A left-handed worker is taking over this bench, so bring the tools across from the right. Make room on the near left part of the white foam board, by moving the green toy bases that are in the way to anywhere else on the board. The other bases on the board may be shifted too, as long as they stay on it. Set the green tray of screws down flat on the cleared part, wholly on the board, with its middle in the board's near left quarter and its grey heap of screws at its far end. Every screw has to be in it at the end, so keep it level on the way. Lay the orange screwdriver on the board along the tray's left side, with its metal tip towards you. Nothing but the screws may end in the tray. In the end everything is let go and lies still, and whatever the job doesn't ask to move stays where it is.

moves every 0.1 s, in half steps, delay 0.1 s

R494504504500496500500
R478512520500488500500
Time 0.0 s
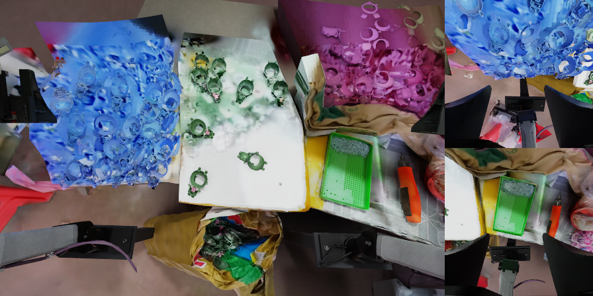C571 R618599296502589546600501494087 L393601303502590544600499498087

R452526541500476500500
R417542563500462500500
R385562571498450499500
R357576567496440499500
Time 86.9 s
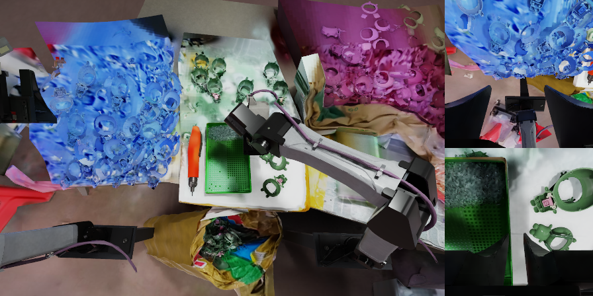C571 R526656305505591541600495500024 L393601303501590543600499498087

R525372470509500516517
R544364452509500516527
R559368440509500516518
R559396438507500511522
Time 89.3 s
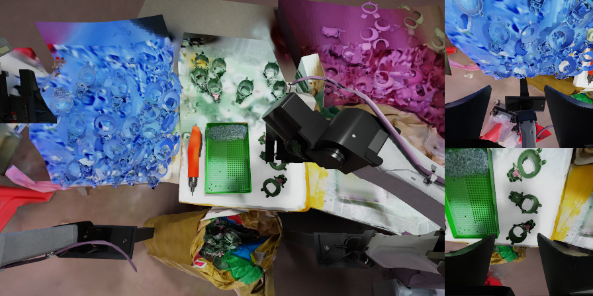C571 R540628292498590544600502500069 L393601303501590543600499498087

hold
hold
hold
hold
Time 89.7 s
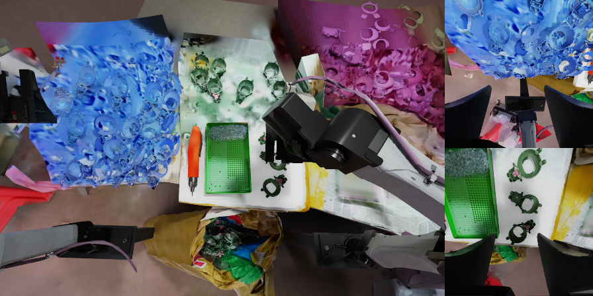C571 R540628292498590544600502500069 L393601303501590543600499498087

done
